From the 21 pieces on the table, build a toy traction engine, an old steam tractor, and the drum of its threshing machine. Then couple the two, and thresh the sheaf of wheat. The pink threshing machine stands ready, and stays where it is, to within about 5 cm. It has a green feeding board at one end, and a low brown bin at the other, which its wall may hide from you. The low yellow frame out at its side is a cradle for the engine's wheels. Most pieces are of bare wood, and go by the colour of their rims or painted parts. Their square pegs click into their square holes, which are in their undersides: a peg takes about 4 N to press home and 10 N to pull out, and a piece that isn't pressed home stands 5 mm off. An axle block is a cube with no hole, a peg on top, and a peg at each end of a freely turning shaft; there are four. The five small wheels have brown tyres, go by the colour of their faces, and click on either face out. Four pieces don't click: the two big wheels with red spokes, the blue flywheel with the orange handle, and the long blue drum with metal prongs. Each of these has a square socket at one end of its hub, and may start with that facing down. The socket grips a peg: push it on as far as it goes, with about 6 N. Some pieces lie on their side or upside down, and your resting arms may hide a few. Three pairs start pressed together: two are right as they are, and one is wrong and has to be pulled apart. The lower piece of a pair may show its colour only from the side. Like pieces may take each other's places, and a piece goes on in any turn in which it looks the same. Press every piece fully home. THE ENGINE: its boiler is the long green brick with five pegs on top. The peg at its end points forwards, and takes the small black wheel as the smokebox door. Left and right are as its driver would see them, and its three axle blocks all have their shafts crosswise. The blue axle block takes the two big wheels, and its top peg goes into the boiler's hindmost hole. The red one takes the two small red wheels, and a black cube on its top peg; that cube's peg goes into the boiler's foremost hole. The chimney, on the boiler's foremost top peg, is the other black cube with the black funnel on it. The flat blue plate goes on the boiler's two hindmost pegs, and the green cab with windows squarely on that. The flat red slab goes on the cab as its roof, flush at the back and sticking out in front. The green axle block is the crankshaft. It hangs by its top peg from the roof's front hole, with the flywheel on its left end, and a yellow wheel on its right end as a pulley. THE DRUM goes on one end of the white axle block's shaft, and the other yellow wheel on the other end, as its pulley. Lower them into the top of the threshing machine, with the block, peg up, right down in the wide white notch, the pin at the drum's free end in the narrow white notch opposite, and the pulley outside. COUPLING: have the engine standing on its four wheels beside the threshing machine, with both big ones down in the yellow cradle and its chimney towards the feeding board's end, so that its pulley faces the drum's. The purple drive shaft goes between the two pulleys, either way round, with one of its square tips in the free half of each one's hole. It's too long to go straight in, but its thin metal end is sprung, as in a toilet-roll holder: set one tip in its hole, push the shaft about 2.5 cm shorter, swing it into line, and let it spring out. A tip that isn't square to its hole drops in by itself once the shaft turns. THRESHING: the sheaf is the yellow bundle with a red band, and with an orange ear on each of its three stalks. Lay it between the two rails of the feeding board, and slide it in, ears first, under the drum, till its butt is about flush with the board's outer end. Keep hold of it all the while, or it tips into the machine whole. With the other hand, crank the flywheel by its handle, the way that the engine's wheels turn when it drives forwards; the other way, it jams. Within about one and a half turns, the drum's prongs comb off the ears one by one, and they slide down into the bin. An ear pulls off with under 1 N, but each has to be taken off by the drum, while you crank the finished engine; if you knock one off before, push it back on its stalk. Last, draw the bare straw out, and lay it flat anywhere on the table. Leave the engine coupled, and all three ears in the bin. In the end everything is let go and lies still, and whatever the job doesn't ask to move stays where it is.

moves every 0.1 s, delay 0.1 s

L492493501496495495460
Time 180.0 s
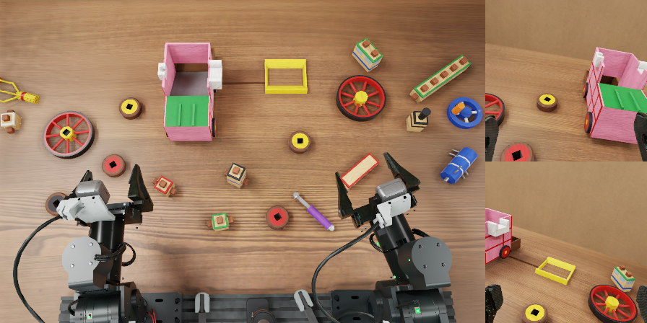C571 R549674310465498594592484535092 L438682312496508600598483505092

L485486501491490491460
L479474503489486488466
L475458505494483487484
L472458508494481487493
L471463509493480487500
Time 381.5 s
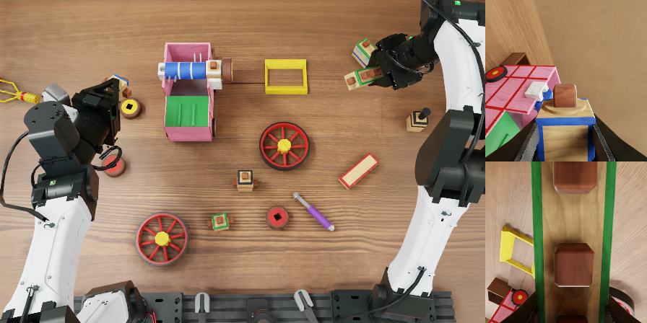C571 R563698366458589516533531411031 L441671349521533592519406529031

R462474486497502515490 L531512497499511493490
R461473483496502516490 L533510496501512493490
R457471479495502518490 L538510495502514492490
R463475484497502515490 L530512494500512493490
R463473482496502515490 L531512491499512493490
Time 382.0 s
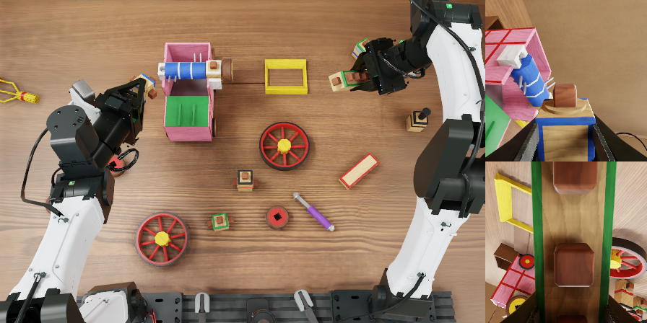C571 R551691359445583512526531408031 L454672349537525590517403520031

R463473479494502516490 L534510489500513493490
R460470476493502518490 L539510488501515493490
R467475482495501515490 L529511490499512495490
R467474480495501515490 L529513487498512495490
R466473476493501516490 L532510484500514494490
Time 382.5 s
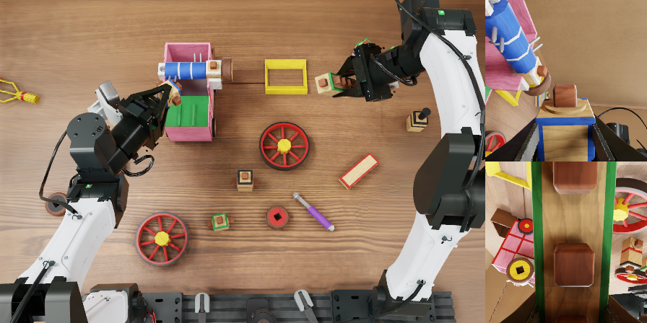C571 R540683352433574509519528406031 L466672346551517584514402512031

R462470472491501518490 L538510481500516493490
R461466470490501519490 L539512478499517493490
R462466469489501520490 L539512475499518494490
R465467470489501519490 L537512474499517494490
R466468468488501519490 L536512471498518495490
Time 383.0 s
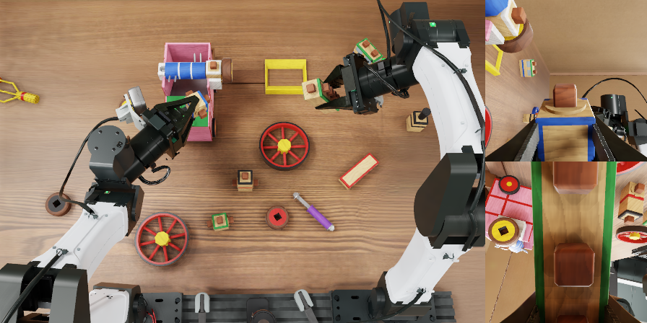C571 R529675341422562502513520403031 L480672339567508574508400503031

R467467467487500520490 L536512468498518495490
R470468468488500519490 L533511469498517495490
R472469469488500519490 L532511467498518496490
R475469469487500518490 L531511466497517496490
R476470472487500517490 L529510466498517496490
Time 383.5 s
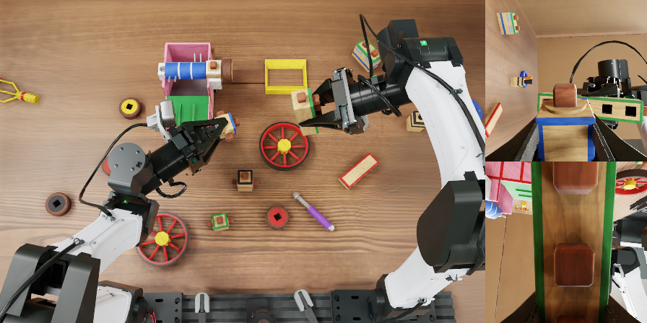C571 R520666328412547496509508401031 L493672327582500557502400497031

R481476479490500514490 L521510475497512497490
R486482488493499511490 L518511482495509499490
R491488495496499508490 L518508485496507499490
R492491498497499506490 L518506487497506499490
R493492498498499505490 L515506490497504499490
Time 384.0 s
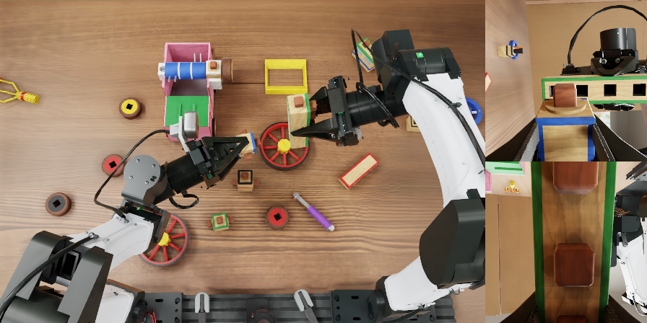C571 R516661323408538493508501400031 L503673319589497545498400496031

R493493498498499505490 L512506494498502499490
R493493498498499505490 L510505496498501499490
R494494498498499504490 L508506497
R497496499499500503490 L507504498498500500490
R498498500 L507504498
